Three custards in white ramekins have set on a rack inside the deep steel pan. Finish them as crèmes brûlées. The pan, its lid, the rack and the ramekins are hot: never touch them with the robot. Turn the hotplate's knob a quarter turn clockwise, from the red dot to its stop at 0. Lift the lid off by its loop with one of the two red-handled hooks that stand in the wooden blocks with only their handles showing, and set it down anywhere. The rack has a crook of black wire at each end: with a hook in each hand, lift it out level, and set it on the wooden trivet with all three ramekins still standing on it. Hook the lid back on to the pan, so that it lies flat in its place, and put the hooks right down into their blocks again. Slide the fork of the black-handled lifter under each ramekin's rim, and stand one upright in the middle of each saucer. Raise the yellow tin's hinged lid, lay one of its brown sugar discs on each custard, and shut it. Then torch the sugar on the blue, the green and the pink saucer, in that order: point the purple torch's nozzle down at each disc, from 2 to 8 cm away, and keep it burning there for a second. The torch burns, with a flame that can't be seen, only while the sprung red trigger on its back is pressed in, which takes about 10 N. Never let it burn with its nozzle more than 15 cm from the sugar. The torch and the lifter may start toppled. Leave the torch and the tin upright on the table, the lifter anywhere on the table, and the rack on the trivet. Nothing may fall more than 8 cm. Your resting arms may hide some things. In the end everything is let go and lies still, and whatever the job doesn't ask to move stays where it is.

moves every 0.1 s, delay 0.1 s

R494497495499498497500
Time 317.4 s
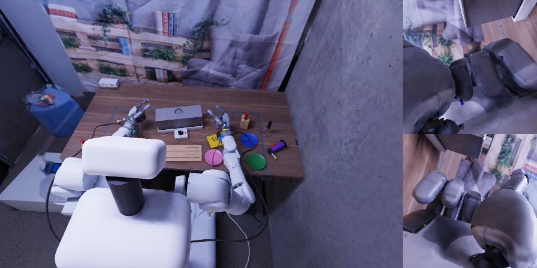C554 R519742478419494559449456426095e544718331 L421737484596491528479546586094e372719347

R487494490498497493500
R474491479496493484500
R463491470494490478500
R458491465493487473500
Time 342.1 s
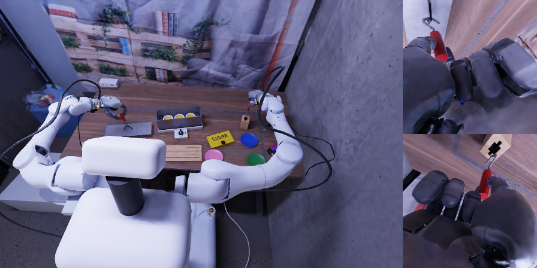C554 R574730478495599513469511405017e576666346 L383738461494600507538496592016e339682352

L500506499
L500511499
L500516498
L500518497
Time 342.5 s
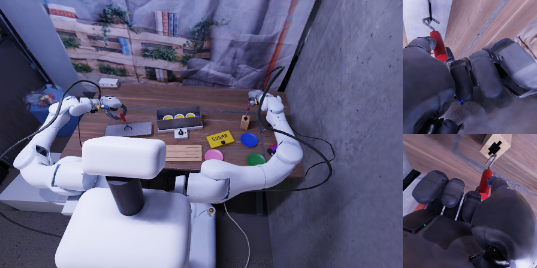C554 R574730478495599513469511405017e576666346 L383740462494600508538495592016e339683352

L500518497
L501518497
L501517495
L501518493
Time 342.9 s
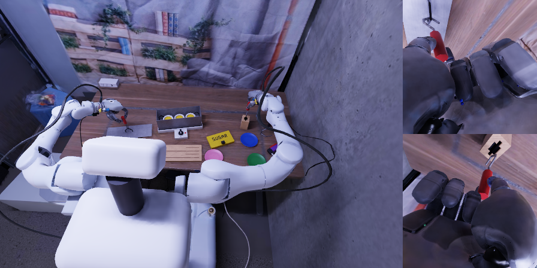C554 R574730478495599513469511405017e576666346 L383745461494599508538495592016e340685352

L501516486
L501511481
L501507478
L500505479
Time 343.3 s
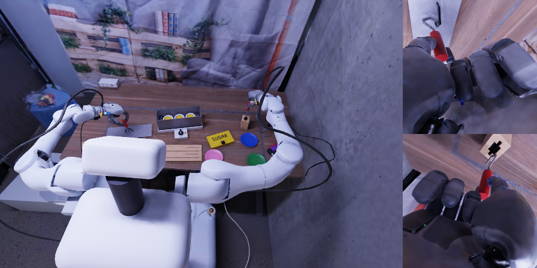C554 R574730478495599513469511405017e576666346 L384749457495600508538495592016e339685348

L499505486
L498505493
L498504497
L499503498
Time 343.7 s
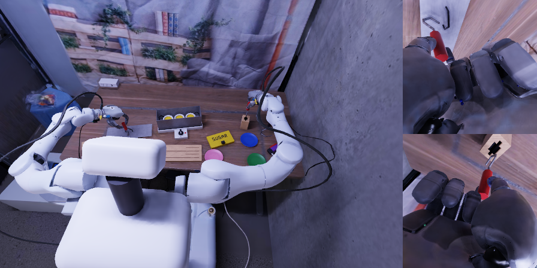C554 R574730478495599513469511405017e576666346 L384749453494600508539495592016e338684345

L499503498
L499502498
L499502498
L499502499
L498503499
L498503498
L499503498
L499503498
L499503498
L499503498
L499503498
L499503498
L499503498
L499503499
L499502499
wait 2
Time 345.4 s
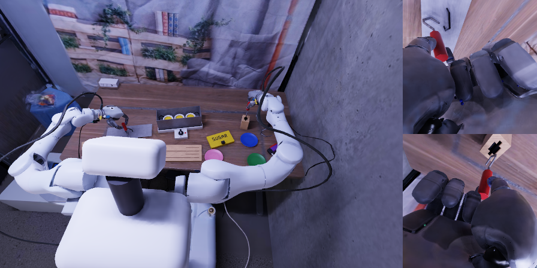C554 R574730478495599513469511405017e577666346 L384750453494600507538496592016e337684344

hold
R492497500500499500500 L500494499
R484493500500498500500 L500489499
R466485501500495500500 L505478501
R453479501500493500500 L508470502
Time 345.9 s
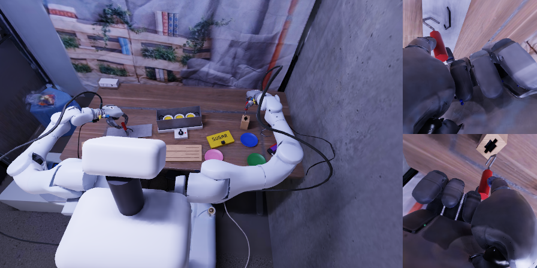C554 R570729477495599512471510405017e577665346 L384747452494600506538496592016e337683344

R442475502501492501500 L524468509
R439474502500491501500 L536471515e509511515
R437479502500490500500 L552472521e515518524
R437483503500489500500 L559471525
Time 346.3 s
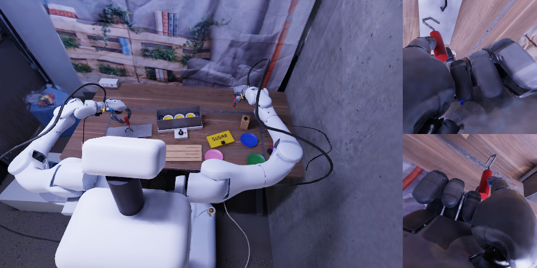C554 R548721478493599511481509402017e576665348 L393737455493600505538498593016e338684348

R437492501500489500500e489511517 L561471526
R436498501500489500500e487514518 L561471526
R434504500499491501500 L559472524
R434507500499493501500 L558472523
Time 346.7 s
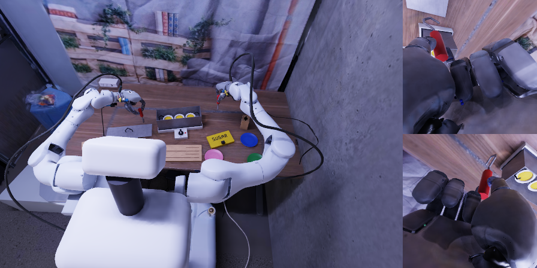C554 R524717479492599509495509401017e572668355 L414729464493600506537497593016e347689360

R436508500500494500500 L544478518
R437508499500494500500 L532483512
R453507499499495500500 L514492507
R468505499499497500500 L507496503
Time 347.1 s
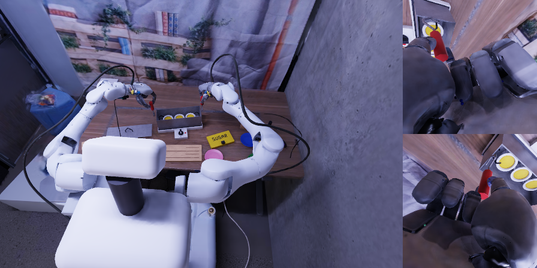C554 R500720479491599508503509400017e565672362 L429722470494600507539496592016e354691369

R487502501 L501499501
R496501500
hold
hold
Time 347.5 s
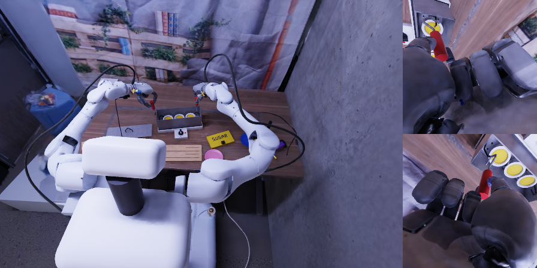C554 R495721479491599508505508400017e563673365 L430721470494600507539496592016e355691370

R500503500500499500500 L508500501
R500504500 L515501501
R500505501499498500500 L521502500
R500506501 L521502500
R500511501 L513508499
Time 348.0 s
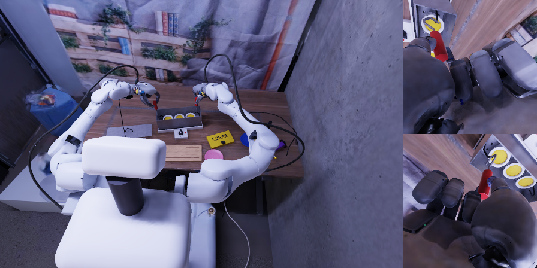C554 R495722479491599507507508401017e563673365 L434722471494600507538496592016e357692372

R500516500 L506513499
R500528499 L501524499
R500537498 L501534499
R500535497 L501533497
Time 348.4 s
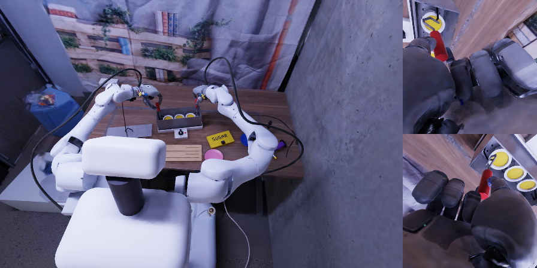C554 R495727480490599508507509401017e562675365 L437728471494599508538495592016e359694371

R500529497 L501527497
R499516501 L501514501
R499508504 L501507504
R498502509 L500500509
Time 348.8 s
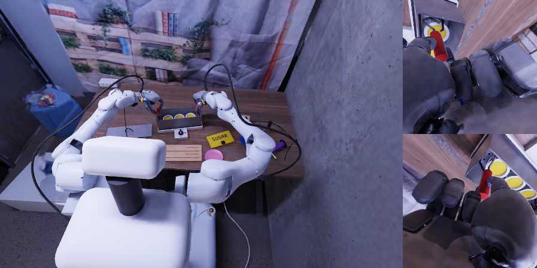C554 R495736480491599507507507401017e560678365 L436737471494600507538496592016e360696370

R499500513 L500497512
R498495512 L500492512
R499491509 L501489509
R499488506 L502486506
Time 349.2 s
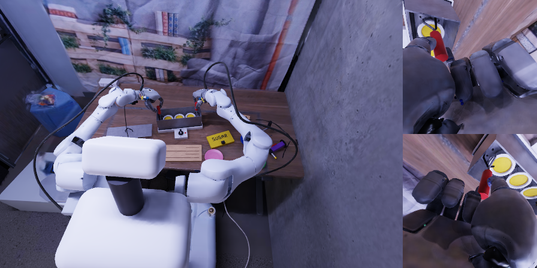C554 R494735483491599507507507401017e558677368 L436736475494600507538496592016e361695373

R499487504 L502485504
R499488502 L502487502
R499490501 L501489501
R499491500 L501489501
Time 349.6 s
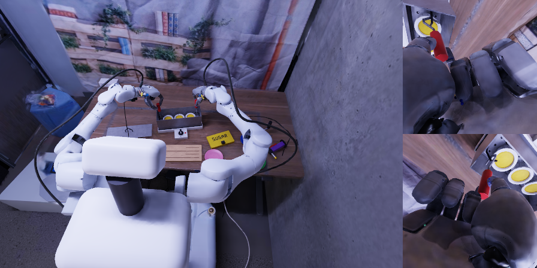C554 R494731484491599506507507401017e558676369 L436732476494600507538496592016e361693374

R500490500 L501488501
R500489501 L500487502
R500488502 L500487502
R500490503 L500489503
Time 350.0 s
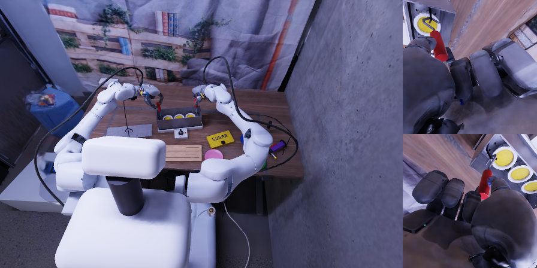C554 R493729484491599506507506400017e558675369 L437729476494600506539497592015e361693375

R500493502 L500493503
R500496501 L500495502
R500497501 L500496502
R500497502 L500496502
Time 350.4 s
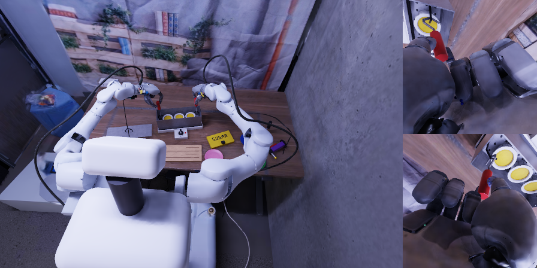C554 R493727484491599506507507400017e558674369 L437728476494600506539497592015e361692375

R500497502 L500496502
R500497501 L500496502
R500498501 L500496502
R500498501 L500496501
R500498501 L500497501
R500498501
R500498501
